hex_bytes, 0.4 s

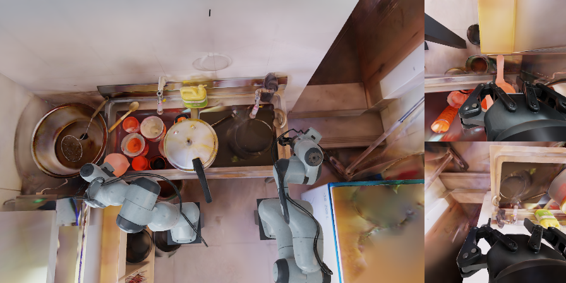R 315 1402 361, -2 89 46, -100 0 -5, 88. L -703 1676 168, -10 99 -9, -100 -10 0, 59. Camera 1794, -5 97 24, 100 6 0

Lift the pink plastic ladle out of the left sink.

8008008008008008000007DD7C4AA677E8167C651C
